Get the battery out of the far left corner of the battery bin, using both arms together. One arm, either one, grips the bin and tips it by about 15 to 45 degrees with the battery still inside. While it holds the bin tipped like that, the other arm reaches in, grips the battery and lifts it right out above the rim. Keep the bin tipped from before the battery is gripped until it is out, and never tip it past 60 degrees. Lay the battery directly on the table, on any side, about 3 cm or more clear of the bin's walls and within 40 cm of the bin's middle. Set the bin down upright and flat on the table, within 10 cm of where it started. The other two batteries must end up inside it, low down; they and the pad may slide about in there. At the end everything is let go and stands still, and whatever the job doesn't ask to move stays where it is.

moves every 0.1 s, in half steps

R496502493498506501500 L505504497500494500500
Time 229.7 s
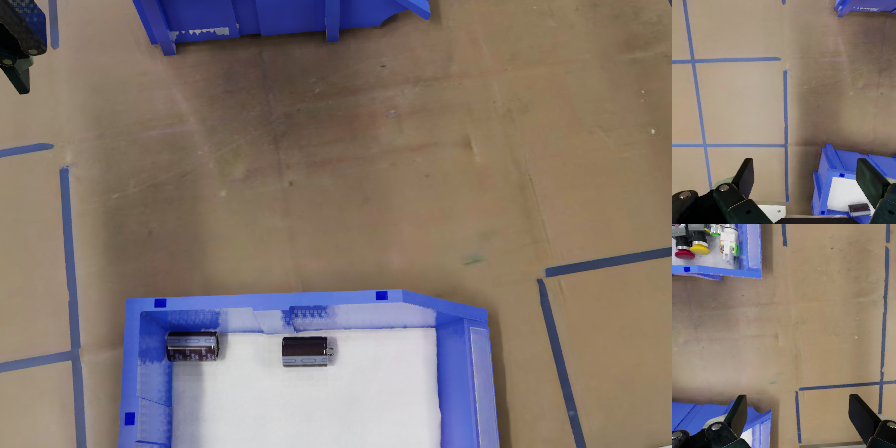C573 R542614336500600492600501509087 L432613307497600494598504518088

R492506488498510501500 L508508494499488498500
R481512471496524504500 L522520486499474498493
R471518456494536505500 L534532478498460496493
R458526434491554509491 L549546468497440495484
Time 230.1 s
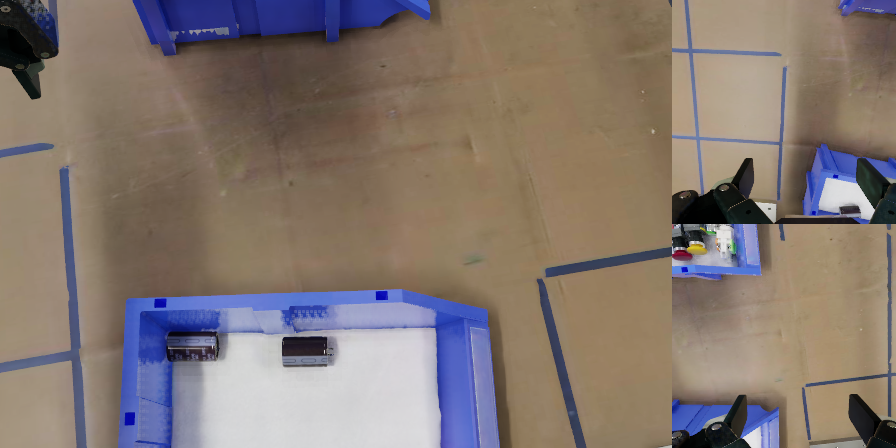C573 R540616333498600490600502501087 L434615305499600493596503527085

R448532419489568510491 L562558459496422493484
R440538407488580511486 L574570451495408491481
R435542398486586512486 L581576448495400489482
R433544395484590513489 L587580445495394489480
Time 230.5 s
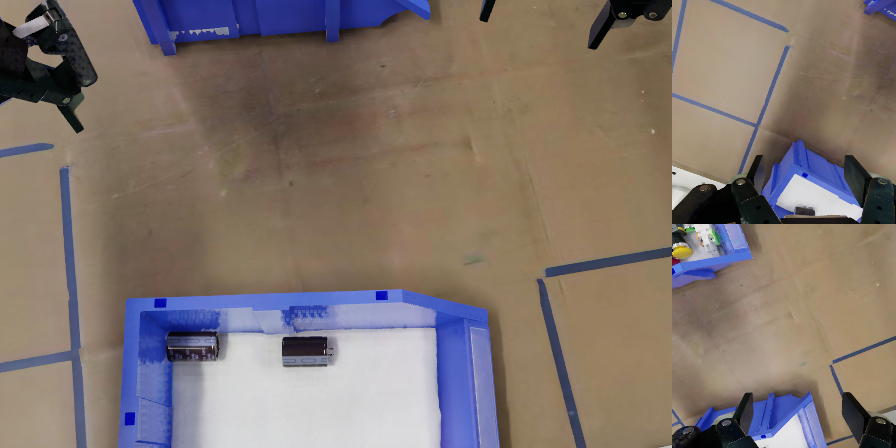C573 R533620323490599487595506470076 L442623300505600492581501559068

R430544392484592513490 L588582444495392489482
R430544392484592513489 L588582444495392489480
R429544390484592513490 L587582445495392489482
R430544392484592513489 L578574450495402491484
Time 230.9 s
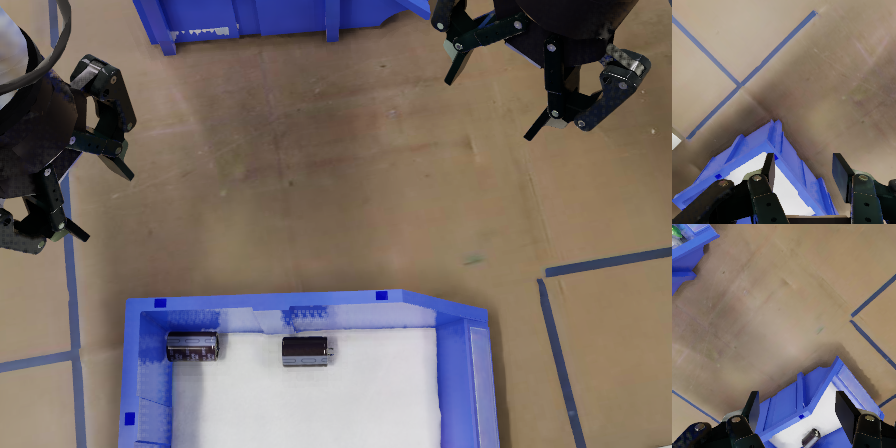C573 R525626310480597487576507436066 L453633294512599494547500588050

R432546391485592514490 L570566456495414491486
R430546392485592514489 L554550464496432493491
R430548392485594514490 L540538473497450495493
R427556391483592515489 L527524482498468496500
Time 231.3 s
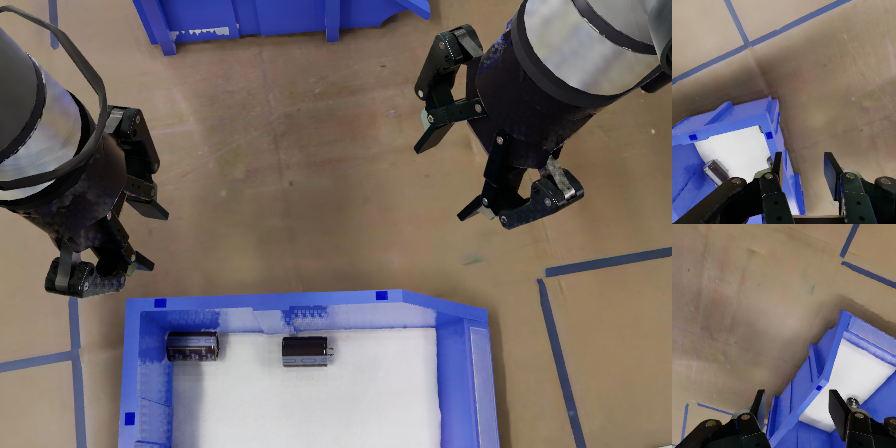C573 R516631297470595490546506411056 L460640289517599497518500598039

R424562393482592513490 L517514489499480498500
R425572406486580512492 L509506495502490499500
R427580418488570511493 L505502497
R442574442490548507500
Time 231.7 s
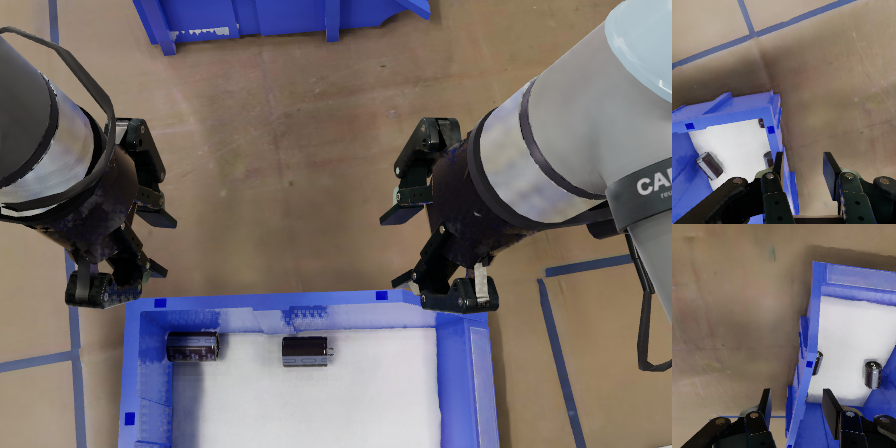C573 R508640286463593496513501401047 L461641288517598498512500599038

R455566460494532505500
R470546477497518504500
R482530487498508501500
R490516494
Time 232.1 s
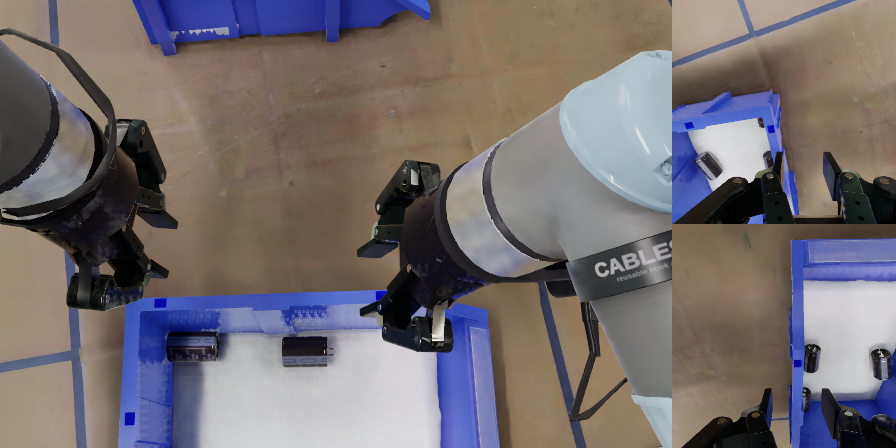C573 R503646282461592499503500400046 L461641288517598499512499599038

R496508497
R499504498
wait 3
R497510499
R495518498
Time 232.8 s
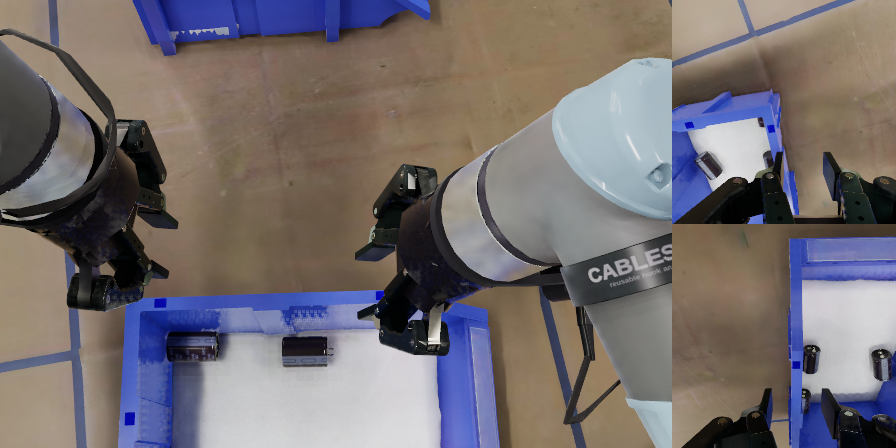C573 R503647282461592498503499400046 L461641288517598499512499599038

R487540497
R480560497501502502500
R479570497
R478572496
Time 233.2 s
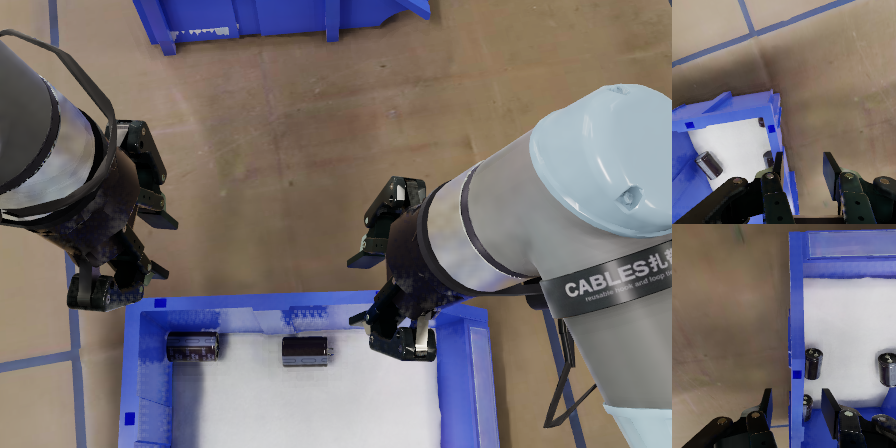C573 R501653282461592499502500400046 L461641288517598498512500599038

R480564497
R485554496
R489536496500500500460
R493522499500500500460
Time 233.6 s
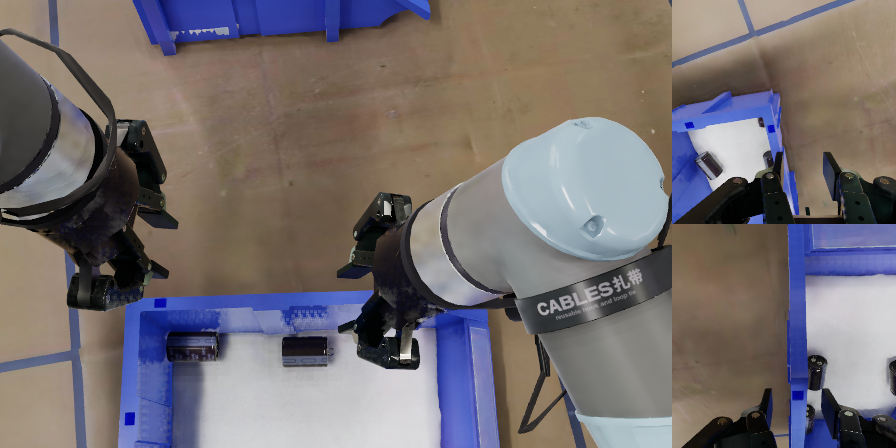C573 R499660281461592499502500400046 L461641288517598498512500599038

R496512500500500500460
R498506501
R498502501500500500467
R500502500500500500482
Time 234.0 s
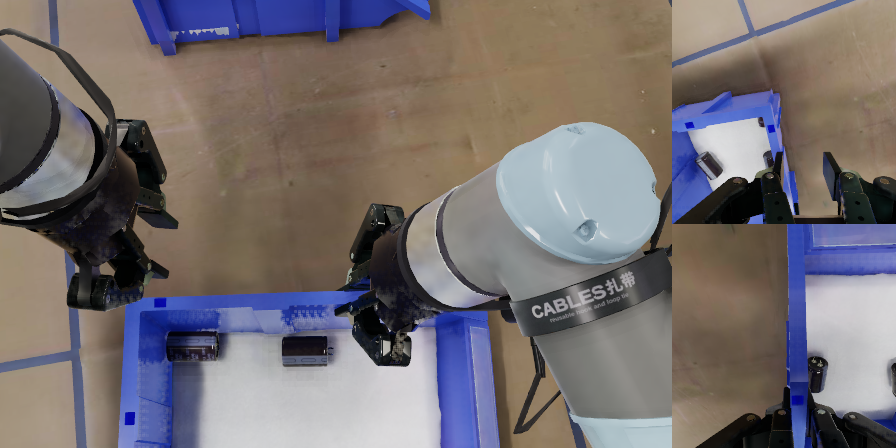C573 R499661281461592499502500400013 L461641288517598498512500599038

R500500500500500500487
R500500500500500500487
R500500500500500500487
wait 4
R500496500497500499490
R500492500496500500490
R504490507496502500490
R506486517496504500490
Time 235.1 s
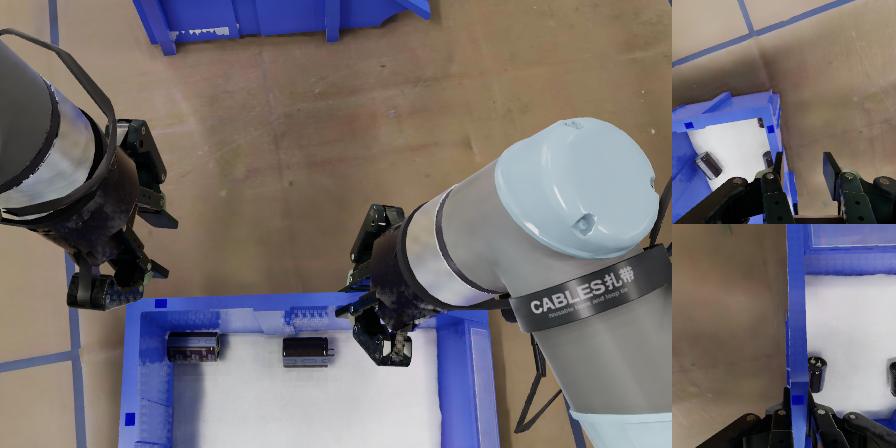C573 R499661281461592498502498400013 L461641288517598498512499599038

R512486537496508500490
R515488551497512499490
R517486565498514496490
R518484576499518494490
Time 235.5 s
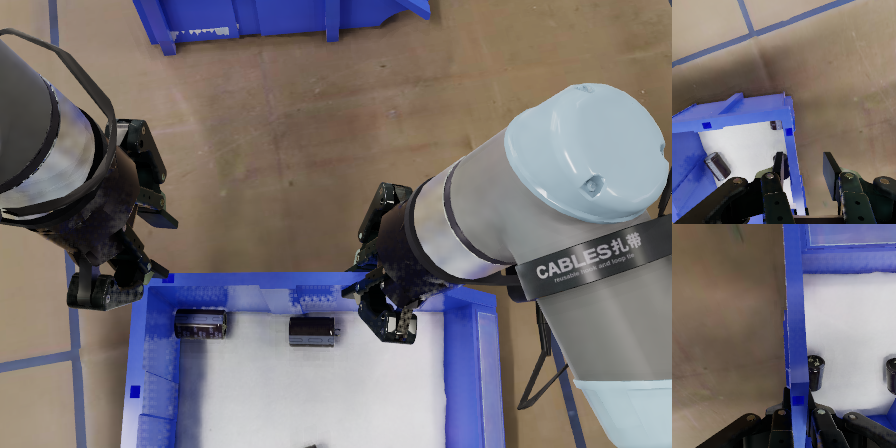C573 R501659286462592498498497400013 L461641288517598498512499599038

R512476581500518487490
R506468582499518480490
R490458572501514470490
R474452560502512463490
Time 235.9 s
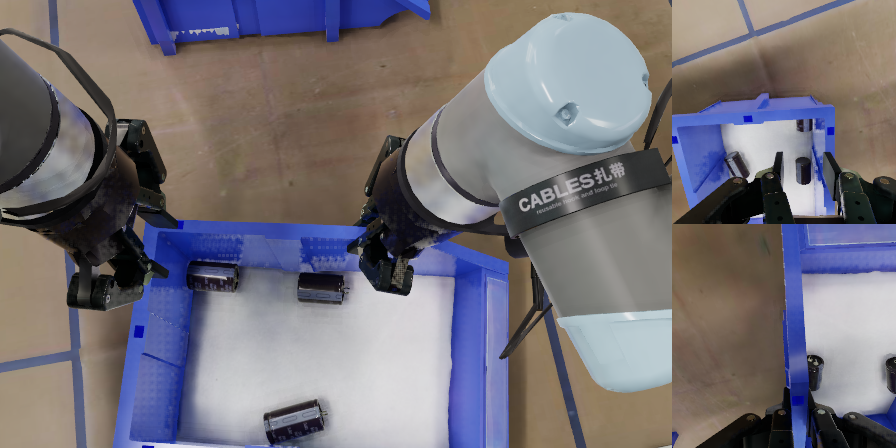C573 R501656295469595500490497401013 L461641288517598498512499599038

R459446543501506457490
R448444531500504455490
R447448520499502458490
R448452513499500462490
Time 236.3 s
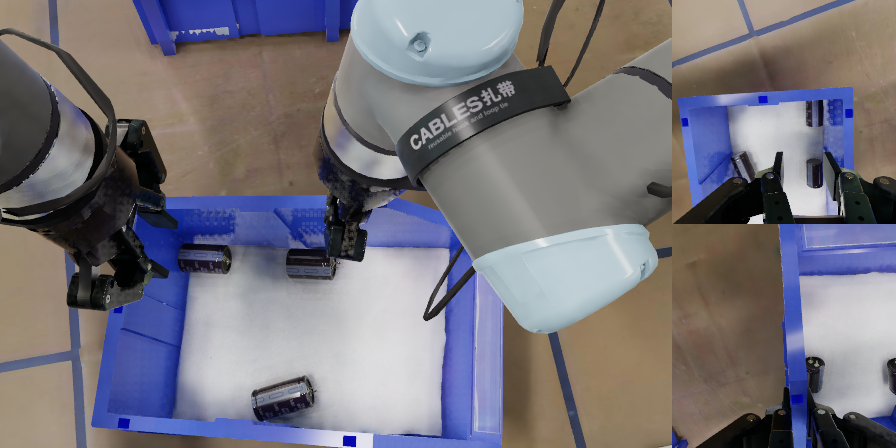C573 R496650300486599500488499401013 L461641288517598498512499599038

R457462508498500470490
R467470506500500478490
R478480505499500485490
R487488505500500491490
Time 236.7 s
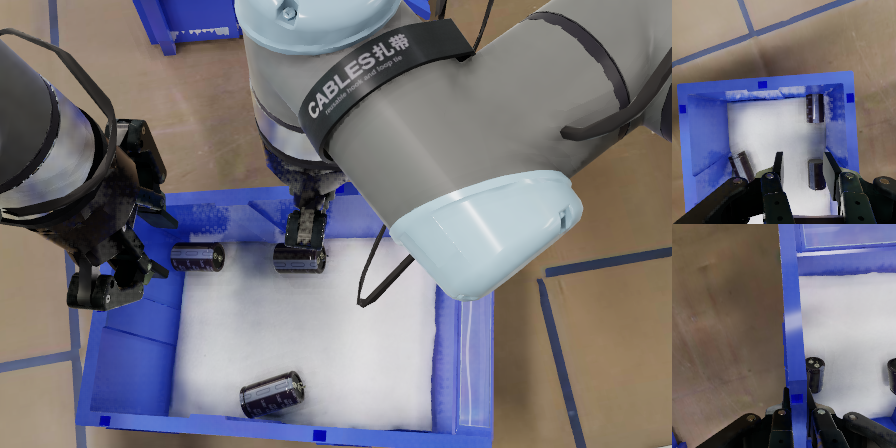C573 R492646300497600500488499401013 L461641288517598498512499599038

R493494504
R496496502
hold
hold
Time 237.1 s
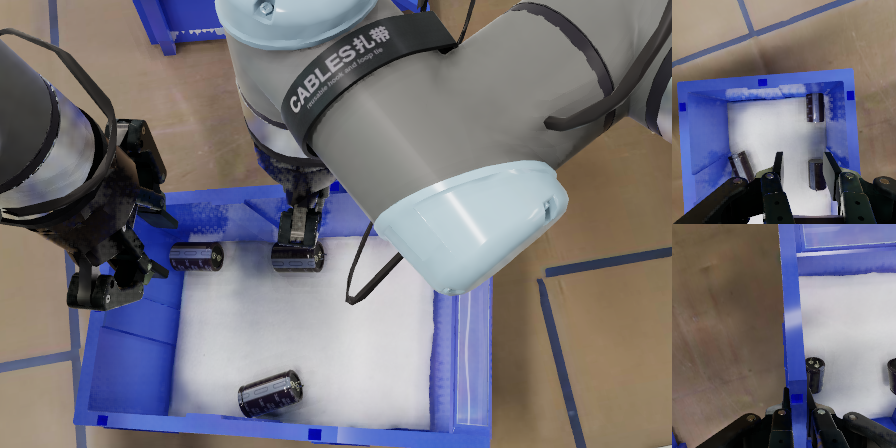C573 R491646300498600500488499401013 L461641288517598498512499599038

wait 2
L501510497502498499500
L503520496506496499500
L504548491517490498500
L507572487529484499500
L510600488543476501500
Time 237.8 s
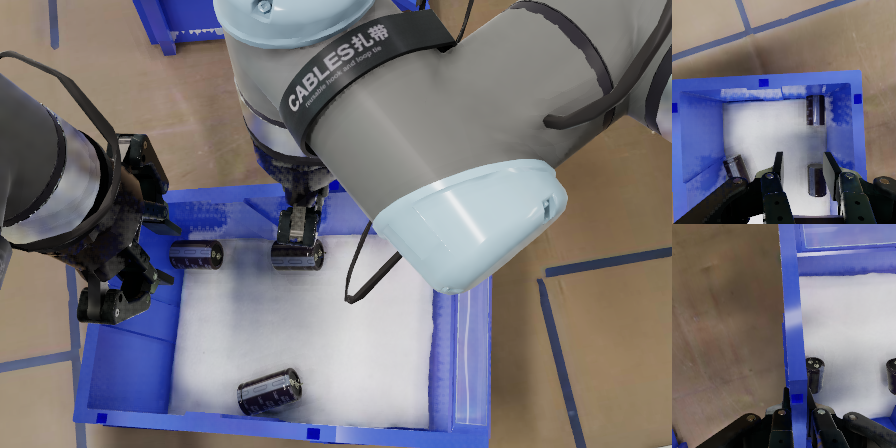C573 R491646301498600500488500401013 L462646287518598505508493599038

L511620490555470503500
L508624503564464510500
L505620515569460517500
L502596521563462518500
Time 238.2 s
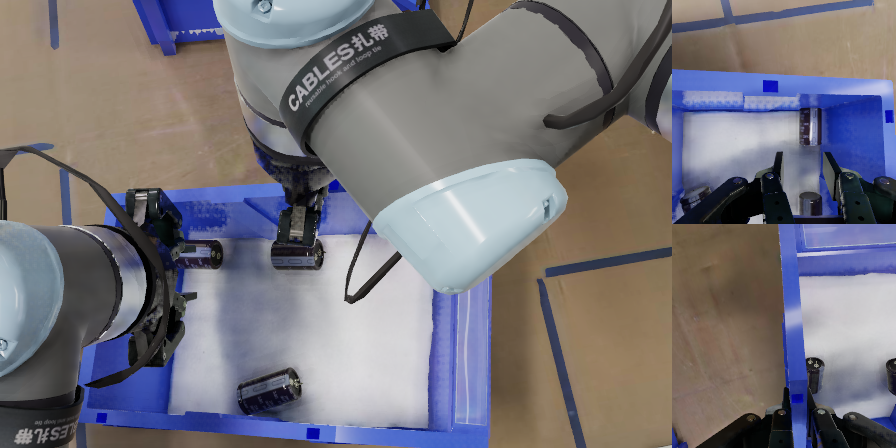C573 R491646301498600500488500401013 L463661288511594531496469595038

L499574525554466518500
L497552521541474515500
L497538520533480512500
L498526514522486509500
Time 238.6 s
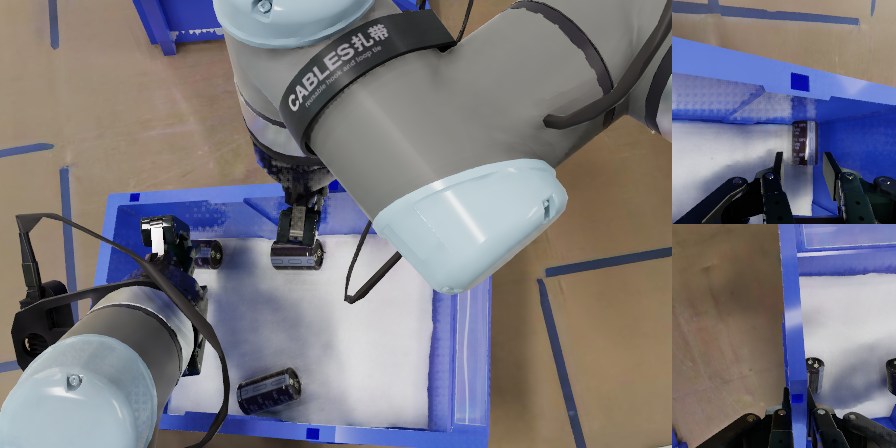C573 R491646301498600500488500401013 L463668291500587550487451586038

L500516509513492504500
L500510504508496503500
L501506502
hold
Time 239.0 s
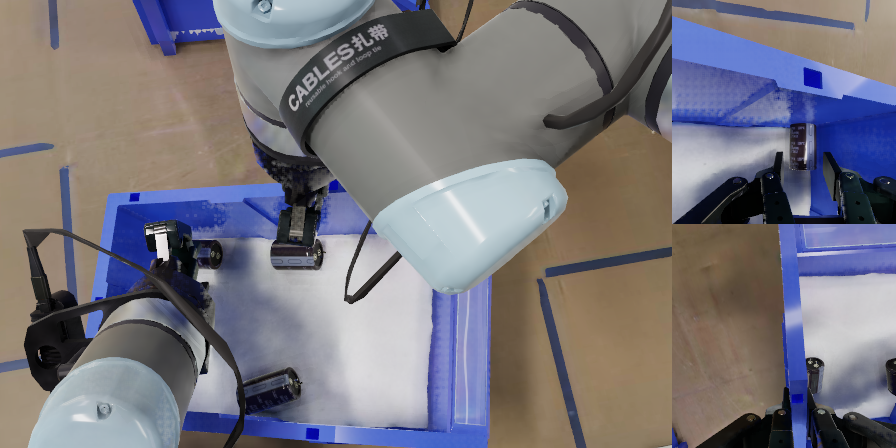C573 R491646301498600500488500401013 L462669292497584554486447583038

hold
hold
hold
hold
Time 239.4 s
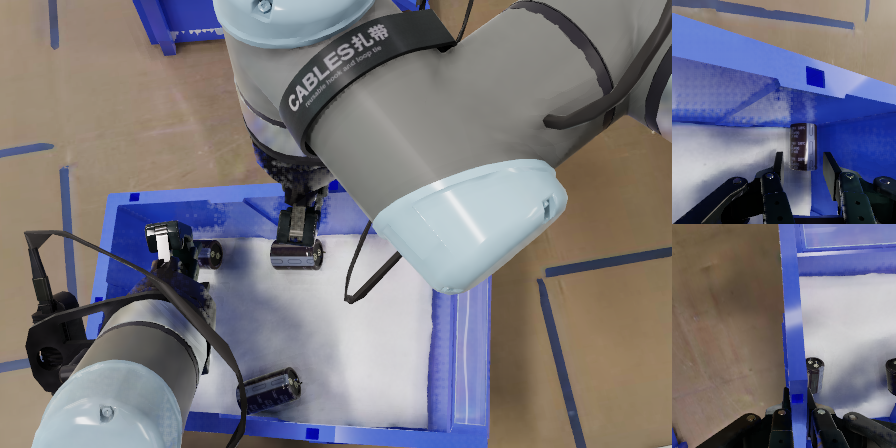C573 R491646301498600500488500401013 L463670292497584554486446583038

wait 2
L499504503
L498506505
L498514510
L496522515
L497528520501498502500
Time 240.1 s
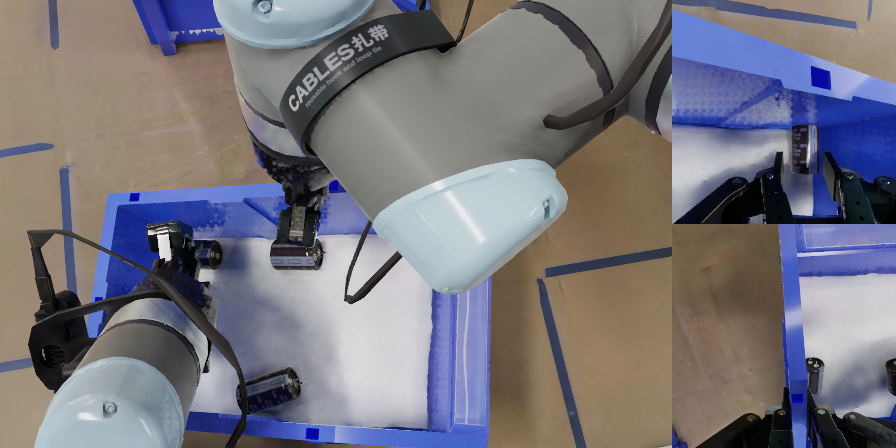C573 R491646301498600500488500401013 L462671293497584554486447583038

L497530524
L497526521
L497522520
L496514515
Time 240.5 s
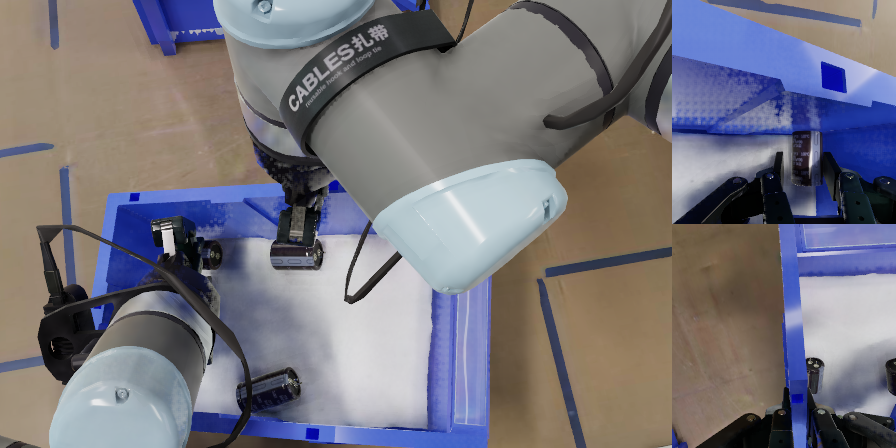C573 R491646301498600500488500401013 L462675295496584554486446583038

L498508510
L499504507500500500463
L500502504500500500463
L500500504500500500463
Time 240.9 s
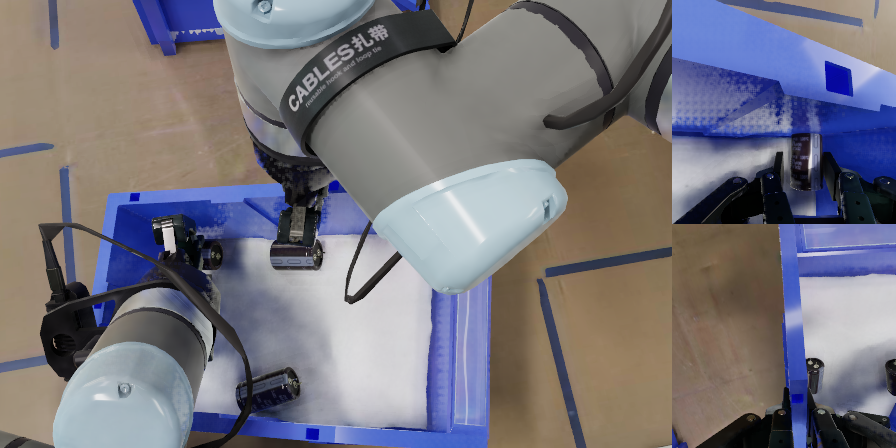C573 R491646301498600500488500401013 L462676296496584554486446583033

L500500504
L499500503500500500473
L499500503500500500473
L499498503500500500473
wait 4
L499490498
L499482494
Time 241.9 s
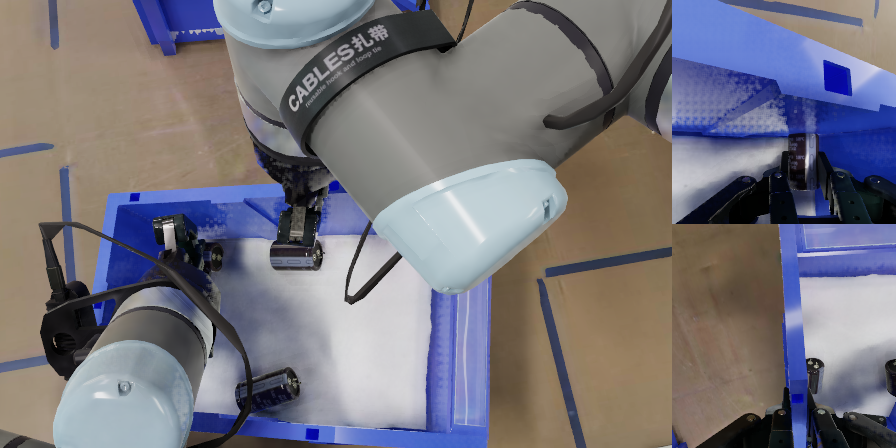C573 R491646300498600500488499401013 L462676296496584554486446583027

L500462482497502499490
L500446473494504496490
L504430455478516488490
L507420443461526481490
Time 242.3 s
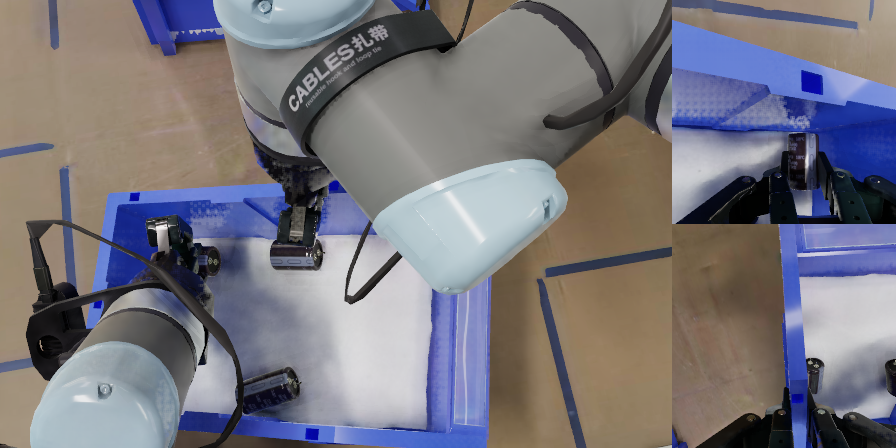C573 R491646301498600500488500401013 L462670293498586550487450585027

L499396445446534473490
L490372449436540467490
L472350467436538467490
L457332481439534468490
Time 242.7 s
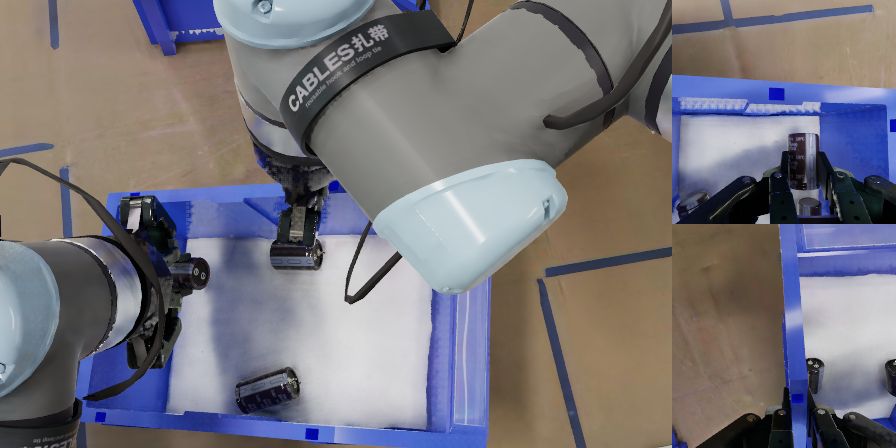C573 R491646301498600500488500401013 L461658288514595527496473596027

L450336494447526471490
L449344501456522475490
L457376504468516480490
L466404504477512485490
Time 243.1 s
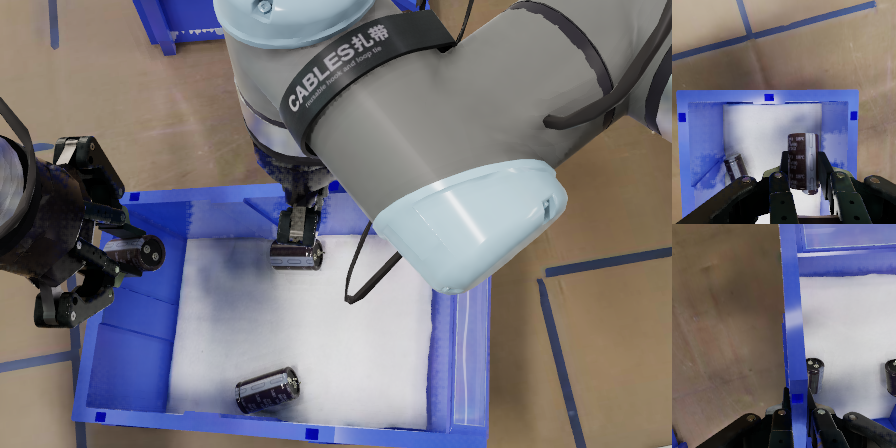C573 R491646301498600500488500401013 L455640287526596506504493600027

L478436505484506490490
L487462502490504494490
L493478504
L496490502
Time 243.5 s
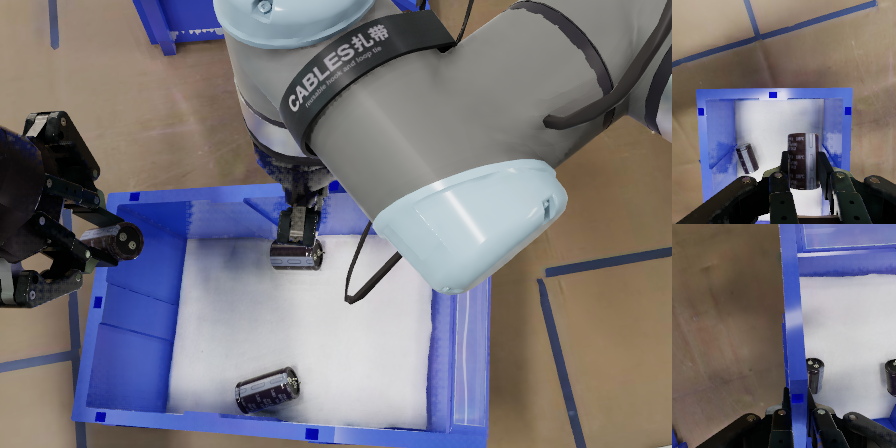C573 R491646301498600500488500401013 L453634288529596500506498600027

L499494503
hold
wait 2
R503502501501500502490 L489500501501500506490
R504504500500500504490 L477504503501500511490
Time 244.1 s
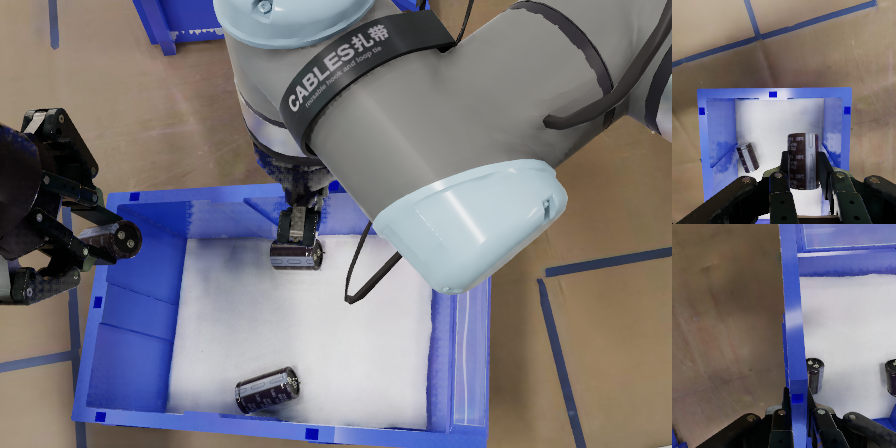C573 R491646301498600500488500401013 L453634288529596500507498600027

R513512500501500511490 L447512502502500526490
R521518498501500515490 L421520504504500538490
R530526498502500521490 L390546504507500557490
R538532496503500528490 L365570503507500571490
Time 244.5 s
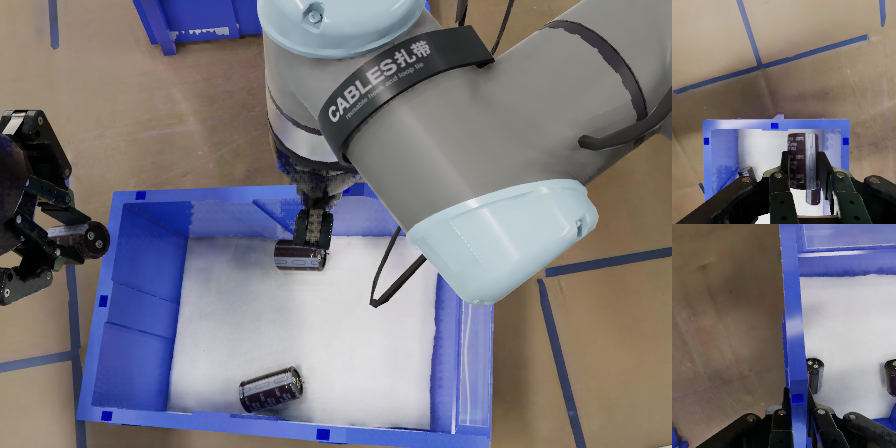C573 R494648301493600500488499401013 L444636288514599501507498600027

R543538496505500531490 L369612503506500578490
R546542494504500534490 L380646502507500580490
R544546494505500536490 L411674502505498572490
R544548494505500536490 L440692501506500564490
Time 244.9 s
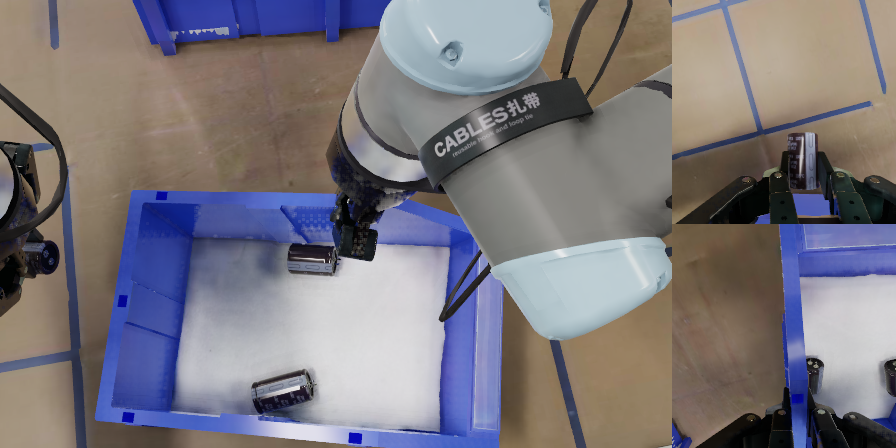C573 R499652300479598502488499401013 L430653289483598503508498600027

R539546494505500531490 L464688500503500550490
R535542494504500530490 L479678497504500538490
R529536495503500523490 L489646496502500526490
R522530495503500519490 L495620494502500517490
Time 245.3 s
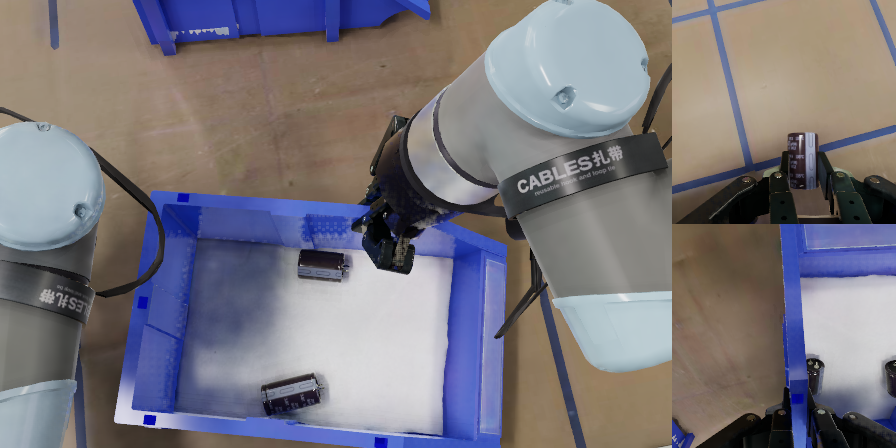C573 R503657300467594503488499401013 L426674290466594505508498600027

R516524496501500515490 L497590495500500509490
R513520498502500513490 L498568496
R508514498502500508490 L498546496
R505510497 L499528498
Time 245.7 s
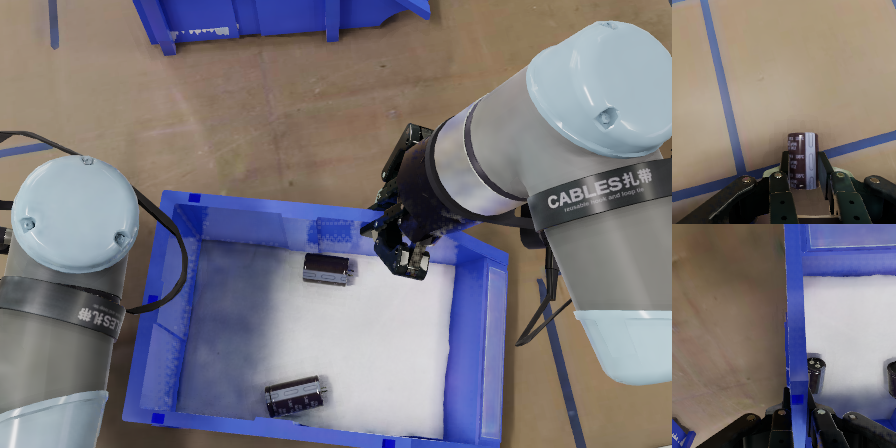C573 R505660299462592504488500401013 L426683289463593505508498600027

R504506498 L499516498
R501504497 L501508497
R501502497 L501504497
hold
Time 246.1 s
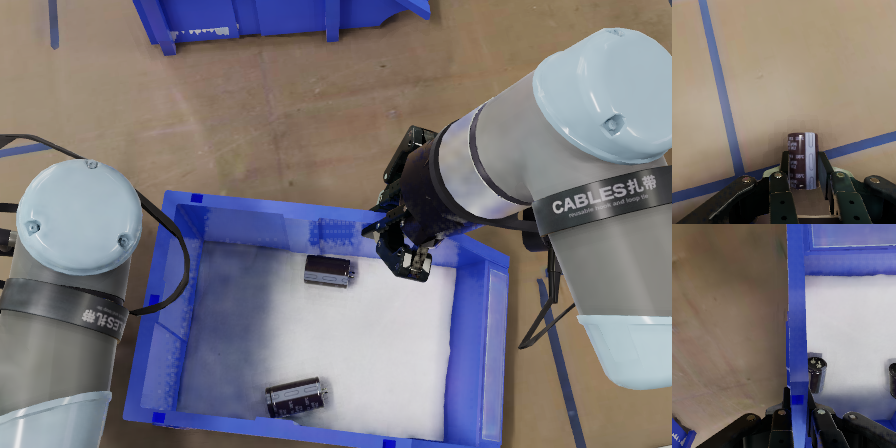C573 R505660299462592505488500401013 L426684289463593505508498600027

hold
hold
R500502500498500501533 L499502498500500500521
R500502500498500501533 L499500498500500500521
R500500500498500501533 L499500498500500500521
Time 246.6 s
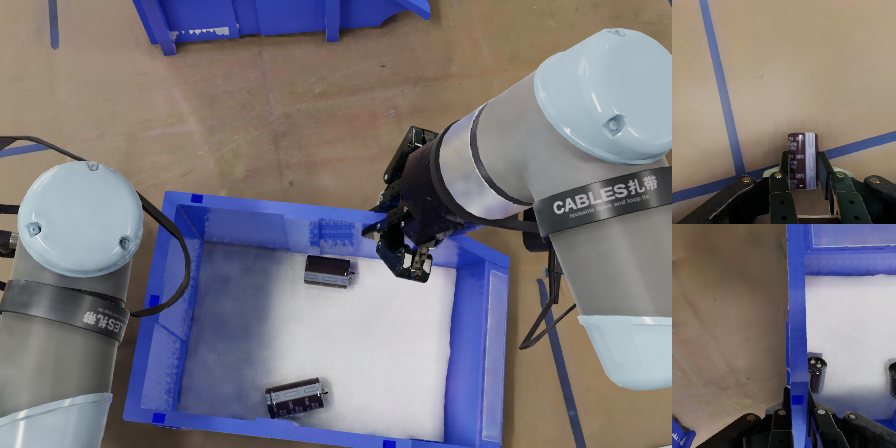C573 R505660299461592505488500401017 L426684289463593505508498600029

R500500500500500500533 L499500498500500500521
R500502500500500500523 L498500501500500500517
R500500500500500500509
hold
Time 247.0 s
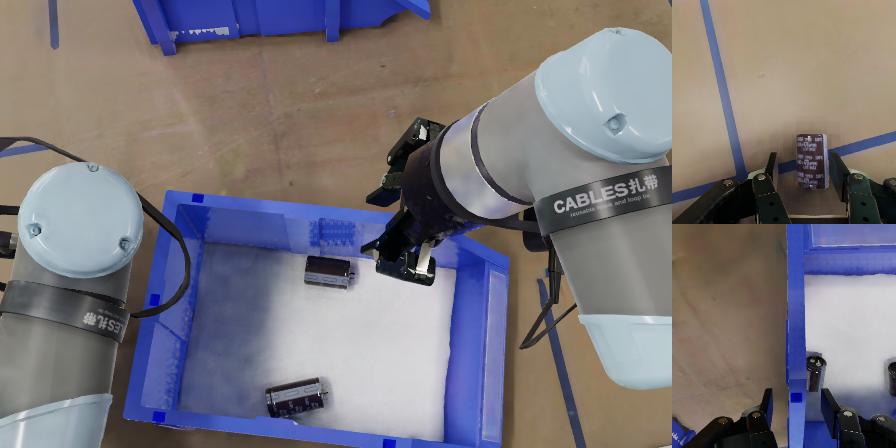C573 R505660299461592504488500401046 L426684289463593505508498600048

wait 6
R506490499 L500490500
R511476499 L500480500
R526442498 L497454499
R540412500 L495430498
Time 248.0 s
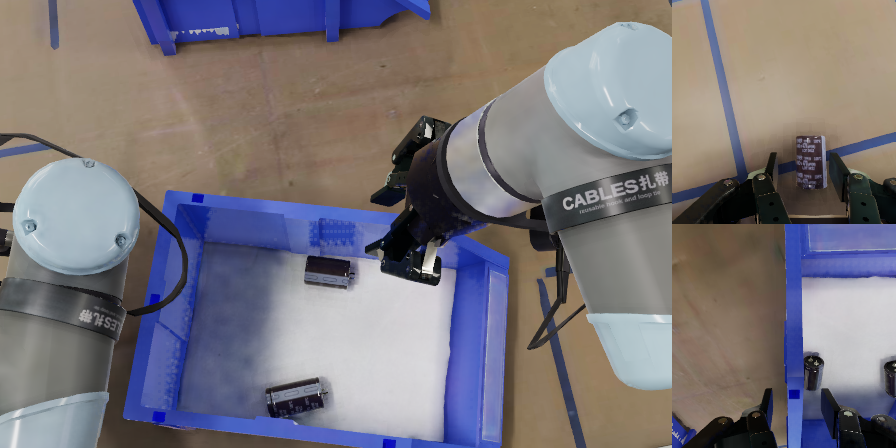C573 R507657299461592504488499401046 L426682289463593505508498600048

R551388512 L492400497
R558374522 L489376496
R552390528 L489370496
R543408528 L489372496
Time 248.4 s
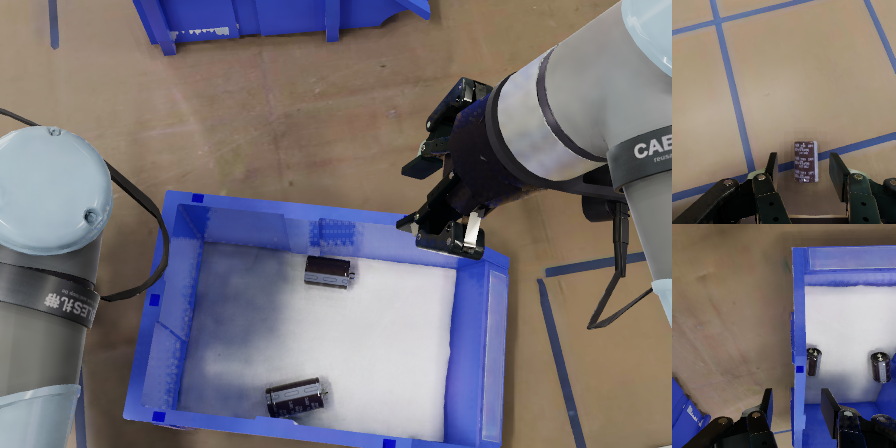C573 R513644301461592504488499401046 L425669289463593505508498600048

R530438519 L491396496
R518462513 L492418497
R510478506 L496446497
R504488504 L497468499
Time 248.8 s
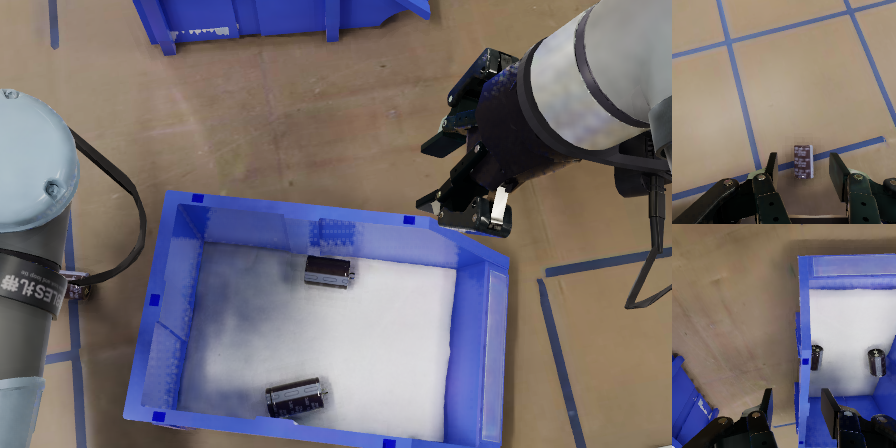C573 R516638303461592504488499401046 L424658289463593505508498600048

R502494504 L499482498
R501496502 L500490500
L500494500
hold
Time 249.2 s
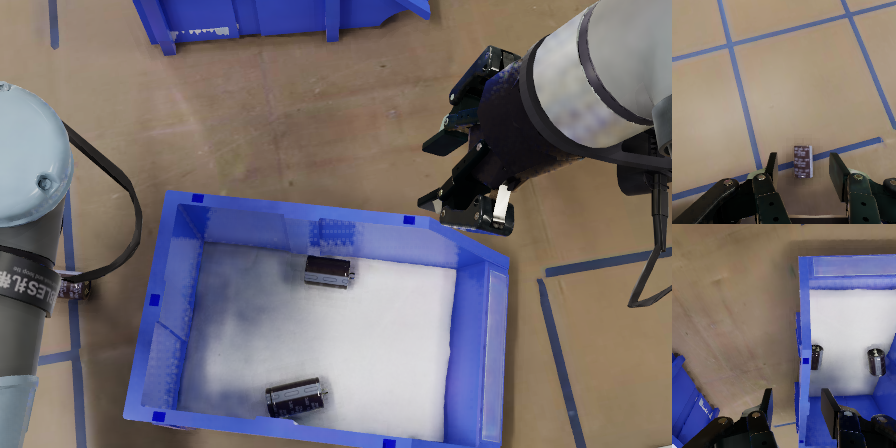C573 R516638303461592504488499401046 L424657289463593505508498600048

hold
hold
hold
hold
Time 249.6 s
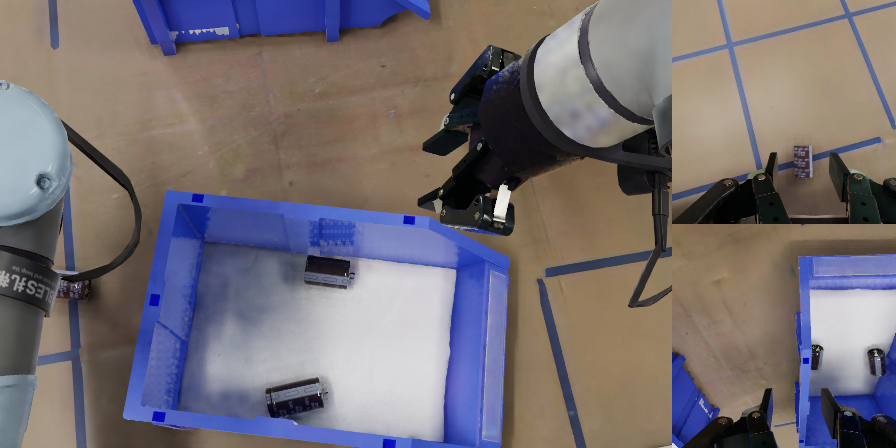C573 R516638303461592504488499401046 L424657289463593505508498600048

hold
hold
hold
hold
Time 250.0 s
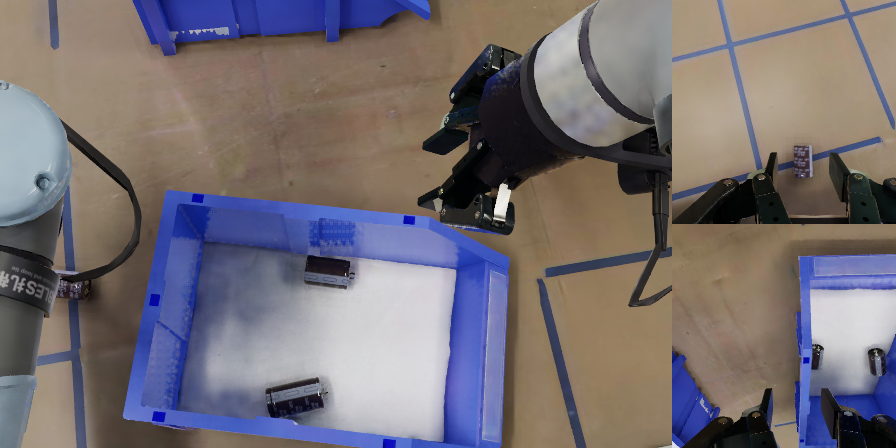C573 R516638303461592504488500401046 L424657289463593505508498600048

hold
hold
hold
hold
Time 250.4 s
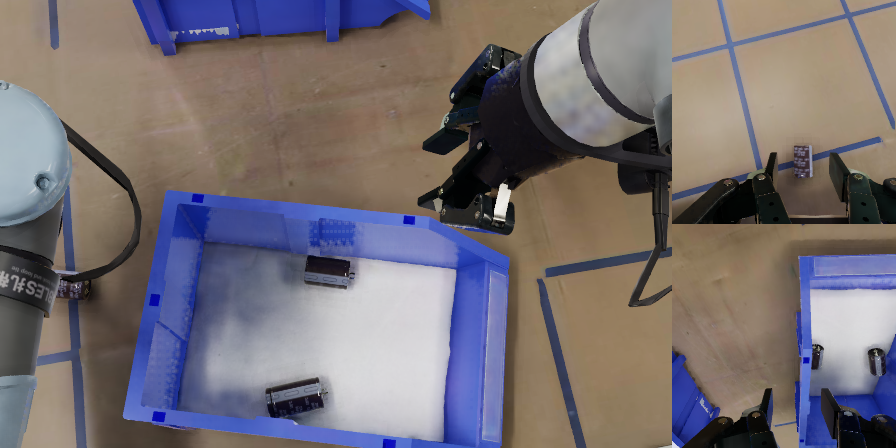C573 R516638303461592504488500401046 L424657289463593505508498600048

done
